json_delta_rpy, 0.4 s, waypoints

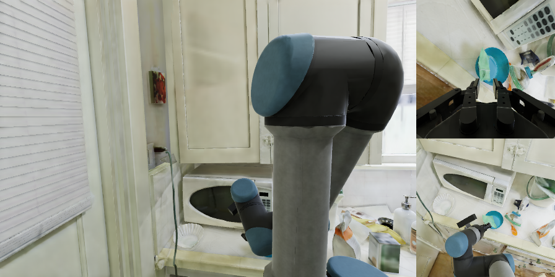R 358 -98 120, 29 -53 -80, -12 -85 51, 26. Camera -157 427 554, 85 -52 -9, -52 -85 -3

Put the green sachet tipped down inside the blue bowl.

{"arm": {"position": {"x": -4.0, "y": 8.7, "z": 20.2}, "rotation": {"roll": 0.1, "pitch": 0.6, "yaw": 1.0}, "grip": 0.70}}
